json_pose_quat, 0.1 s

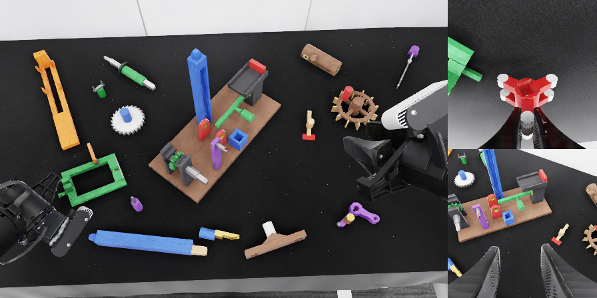R 222 -177 298, 68 41 -61, 51 -86 -2, 32. L 227 347 64, 29 40 -87, -86 52 -5, 9. Camera 2 -3 704, 47 0 -88, -4 -100 -2
{"right": {"position": [0.222, -0.177, 0.298], "rotation": [0.126, -0.867, -0.231, -0.424], "gripper": 0.032}, "left": {"position": [0.227, 0.347, 0.064], "rotation": [0.233, -0.481, 0.839, 0.102], "gripper": 0.009}}

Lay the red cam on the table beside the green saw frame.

{"right": {"gripper": 0.033}, "left": {"position": [0.225, 0.349, 0.054], "rotation": [0.233, -0.481, 0.838, 0.109], "gripper": 0.000}}
